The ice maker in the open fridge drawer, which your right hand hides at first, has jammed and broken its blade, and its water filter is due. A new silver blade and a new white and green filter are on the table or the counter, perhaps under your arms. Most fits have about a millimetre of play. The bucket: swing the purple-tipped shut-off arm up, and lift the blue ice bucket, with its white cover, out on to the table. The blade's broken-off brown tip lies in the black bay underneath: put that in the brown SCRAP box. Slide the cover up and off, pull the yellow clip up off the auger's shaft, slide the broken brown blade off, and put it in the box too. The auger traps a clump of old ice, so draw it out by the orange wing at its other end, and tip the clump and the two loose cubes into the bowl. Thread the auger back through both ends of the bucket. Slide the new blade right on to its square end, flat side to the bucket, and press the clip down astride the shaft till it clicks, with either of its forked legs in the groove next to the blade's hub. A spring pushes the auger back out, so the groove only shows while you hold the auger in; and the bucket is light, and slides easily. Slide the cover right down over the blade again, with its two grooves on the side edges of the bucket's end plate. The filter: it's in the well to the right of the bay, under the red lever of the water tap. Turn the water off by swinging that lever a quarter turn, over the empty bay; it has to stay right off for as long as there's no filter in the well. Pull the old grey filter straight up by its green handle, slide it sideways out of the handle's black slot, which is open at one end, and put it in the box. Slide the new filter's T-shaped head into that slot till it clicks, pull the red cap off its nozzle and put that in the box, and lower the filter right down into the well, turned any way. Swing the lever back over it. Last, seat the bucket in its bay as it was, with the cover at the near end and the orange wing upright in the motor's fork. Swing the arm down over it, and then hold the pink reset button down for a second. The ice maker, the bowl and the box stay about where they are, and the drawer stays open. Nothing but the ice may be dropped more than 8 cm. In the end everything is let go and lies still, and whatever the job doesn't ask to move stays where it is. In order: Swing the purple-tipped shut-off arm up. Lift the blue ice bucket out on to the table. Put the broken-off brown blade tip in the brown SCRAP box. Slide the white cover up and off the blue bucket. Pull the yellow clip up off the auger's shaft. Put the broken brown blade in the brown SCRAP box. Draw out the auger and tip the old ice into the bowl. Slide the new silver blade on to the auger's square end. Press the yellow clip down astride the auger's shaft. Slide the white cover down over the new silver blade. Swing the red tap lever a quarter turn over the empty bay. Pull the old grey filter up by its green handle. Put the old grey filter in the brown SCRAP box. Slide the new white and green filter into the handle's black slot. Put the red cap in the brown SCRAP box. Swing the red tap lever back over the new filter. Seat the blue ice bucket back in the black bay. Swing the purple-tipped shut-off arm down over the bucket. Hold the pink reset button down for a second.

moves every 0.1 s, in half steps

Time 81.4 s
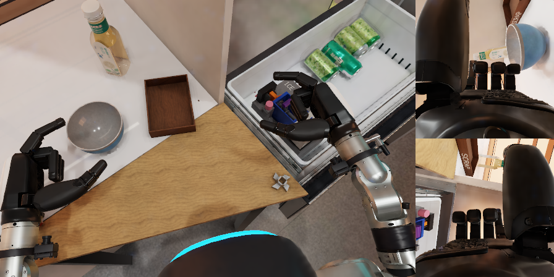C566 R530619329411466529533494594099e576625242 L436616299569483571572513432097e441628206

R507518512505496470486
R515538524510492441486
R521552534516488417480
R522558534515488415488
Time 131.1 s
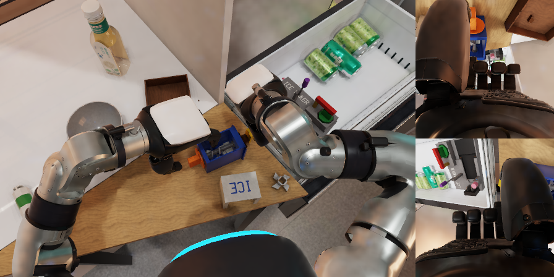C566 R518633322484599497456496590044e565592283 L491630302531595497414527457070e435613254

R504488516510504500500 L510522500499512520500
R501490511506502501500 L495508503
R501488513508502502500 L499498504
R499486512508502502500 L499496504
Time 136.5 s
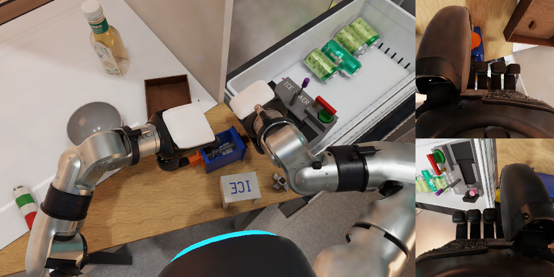C566 R521643320485599499457495590020e567595281 L491639304526596497411523460038e438615256

R498458501 L499510496
R495454505 L495508497
R495454505 L495508497
R492464508505500503490 L497508497
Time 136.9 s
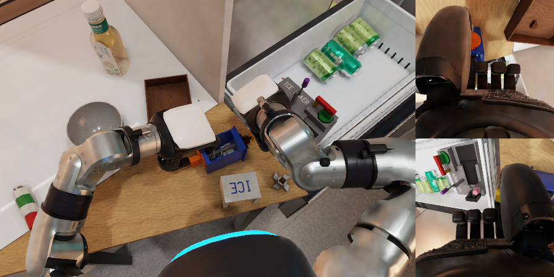C566 R521637319486599497457496590020e567593281 L491640304526596497411523460038e438615256

R492476508505500503490 L497508497
R492484508505500503490 L495508497
R493486511507500504490 L497508497
R491486510507500504490 L497508497
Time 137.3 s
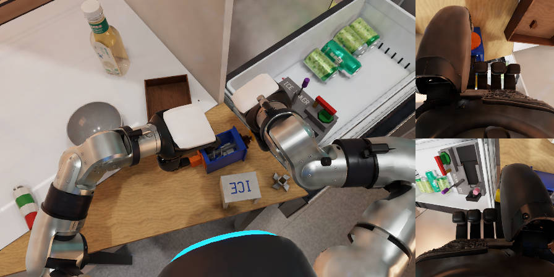C566 R521637319486599497457497590020e567592281 L491640304526596497411523460038e438615256

R491484510507500504490 L497508497
R493486511508500502490 L495508497
R497494505 L495508497
R499498504 L497508497
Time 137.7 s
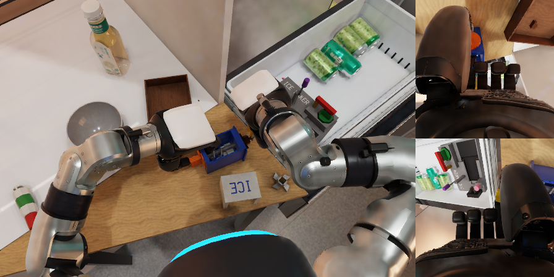C566 R520635320484599500457493590020e567592282 L491640304526596497411523460038e438615256

L497508497
L497508497
L497508497
R500472500 L495508497
R500444500 L495508497
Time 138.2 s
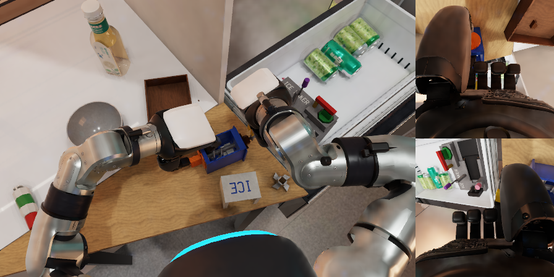C566 R520632321485599501457492590020e567591281 L491640304526596497411523460038e438615256

R487426476494480501490 L497508497
R478424454490462498490 L497508497
R466424422488440497490 L497508497
R454422402488426497490 L497508497
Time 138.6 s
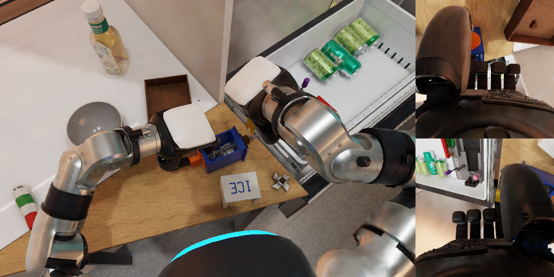C566 R517620315486599496443495582020e569585279 L491640304526596497411523460038e438615256

R450436387488416497490 L495508497
R449448380488412497490e508480485 L497508497
R452472383490410500490e507490487 L497508497
R453490388491410502490 L495508497
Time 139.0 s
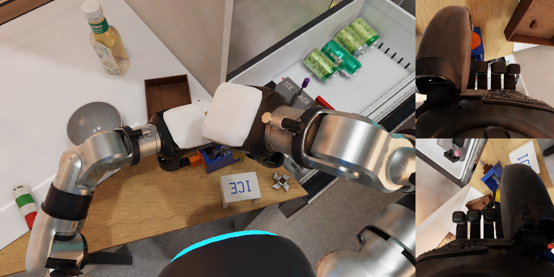C566 R507610294493599486408499538020e570582276 L491640304526596497411523460038e438615256

R454514392491410502490 L495508497
R458524395493410502490 L497508497
R448554409493418502490 L497508497
R439578423493428502490 L497508497
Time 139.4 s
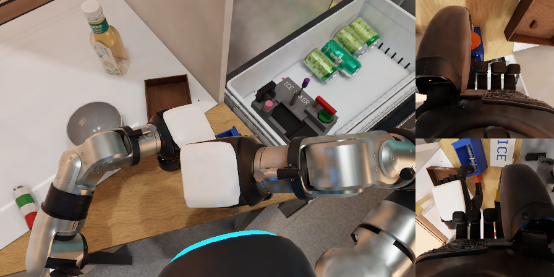C566 R498616276500598482401497488020e567587280 L491640304526596497411523460038e438615256

R426598449498448501490 L497508497
R422606464502464500490 L497508497
R427596480504482501490 L495508497
R436584492504494501490 L497508497
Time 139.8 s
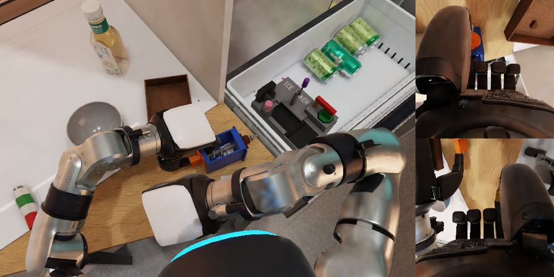C566 R485631270501599485406496466020e556597288 L491640304526596497411523460038e438615256

R446572501504500501490 L497508497
R450570504506502501490 L497508497
R469564511 L497508497
R484558515 L497508497
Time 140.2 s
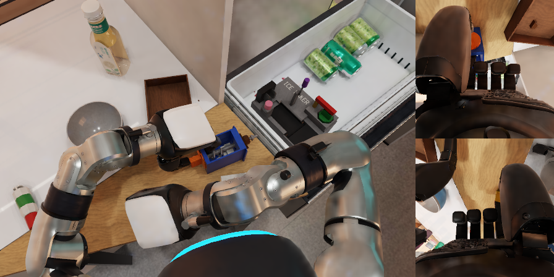C566 R476642272499599489406496466020e549603290 L491640304526596497411523460038e438615256

R498536510e506528493 L497508497
R500518498e503520495 L495508497
R502504490 L495508497
R502500492 L497508497
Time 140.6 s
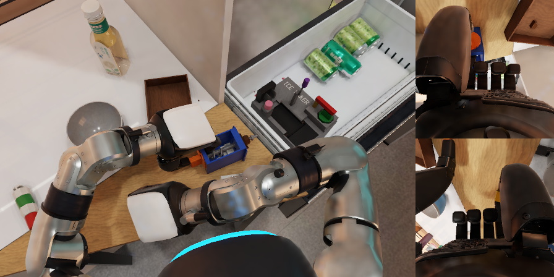C566 R476646274500599489406496467020e549606289 L491640304526596497411523460038e438615256

R502500490 L497508497
R502502490 L495508497
R502502490 L497508497
R502502490 L497508497
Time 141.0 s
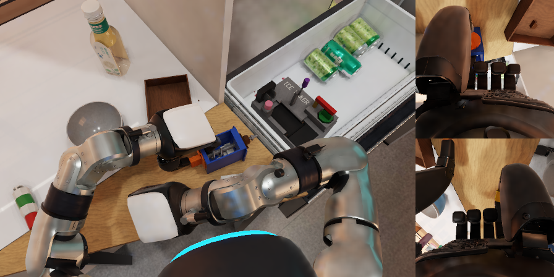C566 R476646273500599489406496467020e549606289 L491640304526596497411523460038e438615256

R501500494 L497508497
R501500496 L497508497
L497508497
L497508497
L497508497
L495508497
R499506506 L495508497
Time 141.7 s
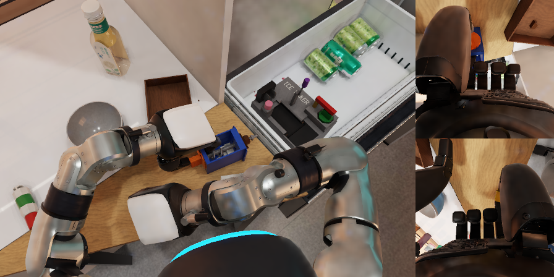C566 R476646273500599488406496467020e550606289 L491640304526596497411523460038e438615256

R497512512 L497508497
R499516514500502502490 L497508497
R500520516 L497508497
R501518513 L497508497
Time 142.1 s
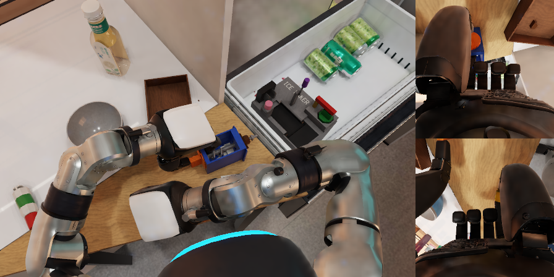C566 R476648274499599487406495467020e551607288 L491640304526596497411523460038e438615256

R500516508 L497508497
R501512506 L497508497
R501506506 L495508497
R501504504500500498526 L497508497
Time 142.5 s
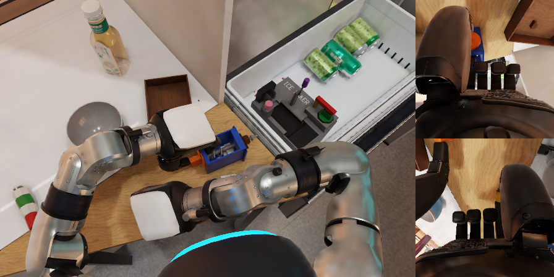C566 R476650274499599487406495467021e551608288 L491640304526596497411523460038e438615256

R501502504500500498526 L497508497
R501502504500500498515 L497508497
R500502502500500500506 L497508497
R500502502500500500505 L497508497
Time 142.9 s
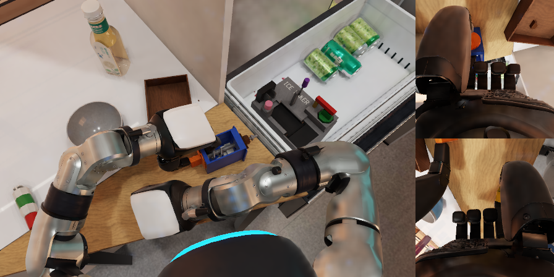C566 R476650275499599487406495467033e551608288 L491640304526596497411523460038e438615256

L495508497
L497508497
L497508497
L497508497
L497508497
L497508497
L495508497
L497508497
L497508497
L495508497
R500480498 L497508497
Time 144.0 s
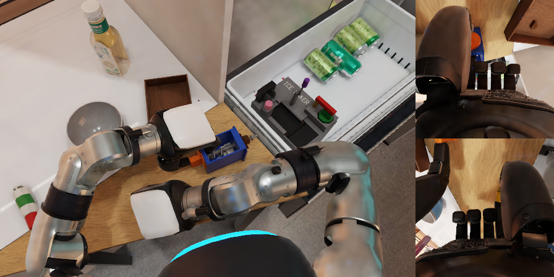C566 R476650275499599487406495467034e551607288 L491640304526596497411523460038e438615256

R501460496 L497508497
R501438486 L497508497
R501428478 L497508497
R531428473487510493500 L495508497
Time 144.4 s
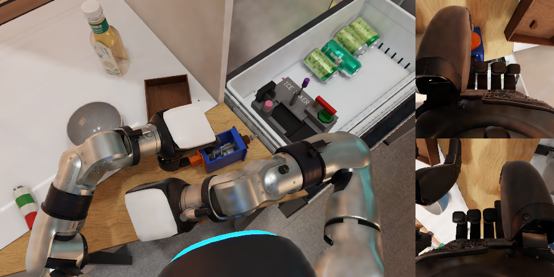C566 R477640273500599488406496467034e550602289 L491640304526596497411523460038e438615256

R559430471477520486500 L497508497
R592436479467528484500 L497508497
R606442487464530487500 L495508497
R616460506466536498500e620504431 L497508497
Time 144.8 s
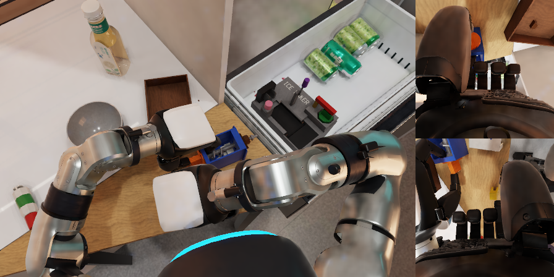C566 R490630271505596473402500482034e558597287 L491640304526596497411523460038e438615256

R616472514468538506500e629512396 L497508497
R605486542476546515500 L497508497
R591490566483552518500 L497508497
R566494592488560522500 L497508497
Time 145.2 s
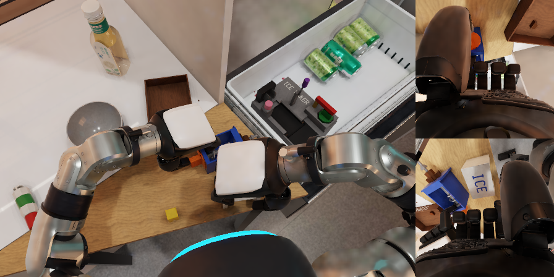C566 R512631278488587452402496518034e579600266 L491640304526596497411523460038e438615256

R555496610491568518500 L497508497
R536498622493576513500 L497508497
R526502620486580507500 L497508497
R510504610483582502500 L497508497
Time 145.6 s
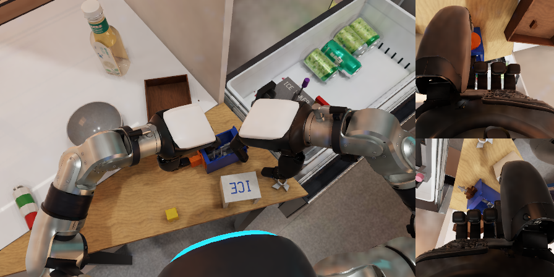C566 R517630298462583459418491557034e581602263 L491640304526596497411523460038e438615256

R504510600478584497500 L497508497
R500518582479584495500 L497508497
R501528570479582493500 L497508497
R508530541483556492500 L497508497
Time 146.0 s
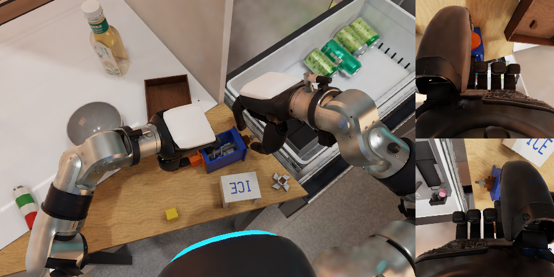C566 R515630313447580472451498587034e577598270 L491640304526596497411523460038e438615256

R514526520489530493500 L495508497
R517516506495512495500 L497508497
R509504506 L497508497
R505500505 L497508497
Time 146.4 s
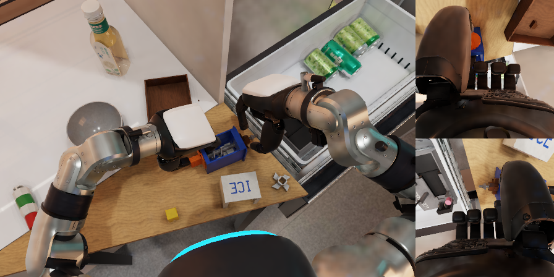C566 R516633314447580473458503591034e576598272 L491640304526596497411523460038e438615256

R505500505 L497508497
R503498503 L497508497
L497508497
L497508497
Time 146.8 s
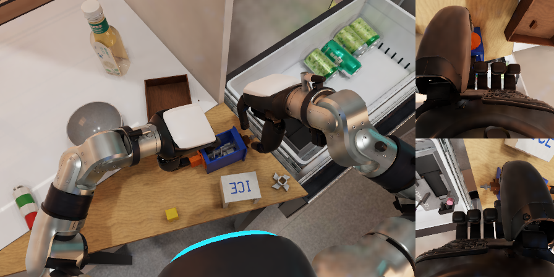C566 R517633314447580473459503591034e576598272 L491640304526596497411523460038e438615256

L495508497
L497508497
R504516509 L497508497
R510536519500498498500 L497508497
R510550525500496498496 L497508497
R512554526 L497508497
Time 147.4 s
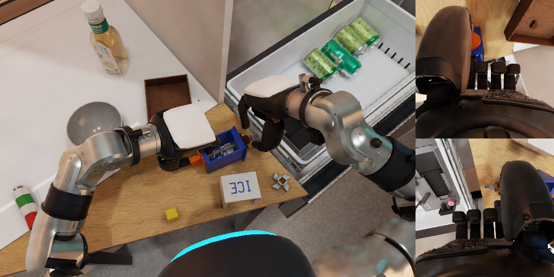C566 R518638317448581473458503591034e576600272 L491640304526596497411523460038e438615256

R509538515 L497508497
R504518507 L497508497
R500518502 L497508497
R498528500 L497508497
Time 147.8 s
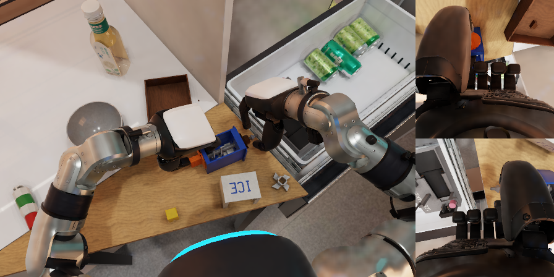C566 R519643319448581473458503591034e576602271 L491640304526596497411523460038e438615256

R498534500 L497508497
R499536498 L497508497
R499526498 L497508497
R499514498 L497508497
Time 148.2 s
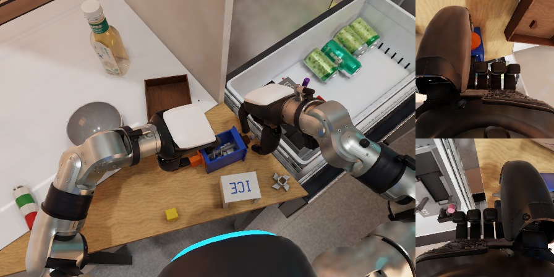C566 R519648319448581473458503591034e576604271 L491640304526596497411523460038e438615256

R499504498 L497508497
R499504498 L497508497
R499504498498498500473 L497508497
R499504498498498500473 L497508497
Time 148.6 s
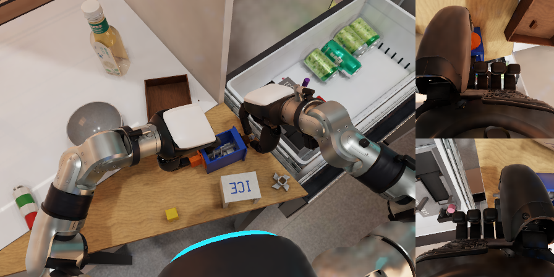C566 R519648319448581473458503591014e576604271 L491640304526596497411523460038e438615256

R499502498498498500492 L497508497
L497508495
R496500499 L497508495
L497508495
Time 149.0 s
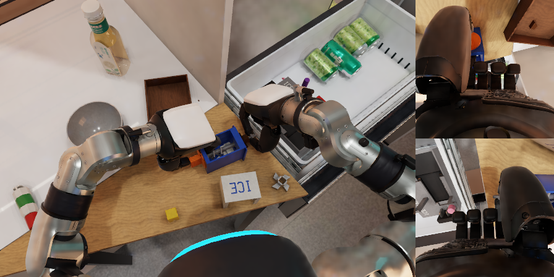C566 R519648319449581473458504591010e576604271 L491640304526596497412523459038e438615256

L497508497
L497508497
L497508495
L497508495
L497508495
L497508495
L497508495
L497508495
R499500498500500500532 L497508497
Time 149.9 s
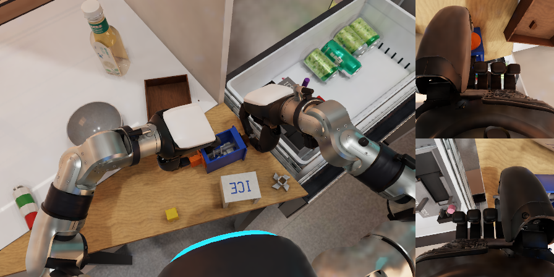C566 R519648319449581473458504591013e576604271 L491640304526596497412523459038e438615256

R499498498500500500532 L497508495
R499500496500498500518 L497508495
R504500501500500500506 L497508495
R504498501 L497508497
